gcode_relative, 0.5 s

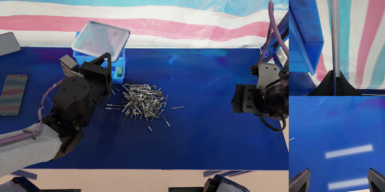R 231 -322 167, 32 -5 -95, -17 -99 -1, 68. L 351 50 194, 95 -29 -10, 9 -5 99, 2. Camera 3 -16 690, 43 -6 -90, -2 -100 6

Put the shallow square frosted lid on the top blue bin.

T1 G91 G1 X0.0 Y0.0 Z0.0 A0.0 B0.0 C0.0 S68.4
T2 G91 G1 X4.4 Y2.8 Z-16.7 A0.0 B-0.3 C1.1 S0.0
